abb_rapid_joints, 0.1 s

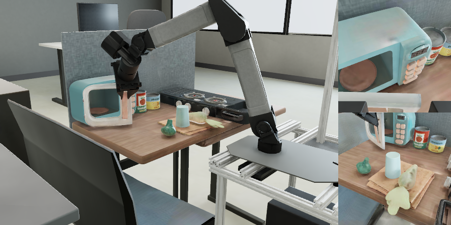R joints 28 110 87 -26 41 37, 464 141 114, 74 -35 -57, -43 -90 1, 18. Camera -388 761 379, 69 -67 -29, -70 -72 0
MoveAbsJ [27.7,110.5,86.9,-25.9,40.9,37.1], vmax, fine, tool0;
g_MoveTo 17.9;

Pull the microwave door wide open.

MoveAbsJ [29.0,111.5,89.2,-31.5,43.0,41.5], vmax, fine, tool0;
g_MoveTo 14.4;
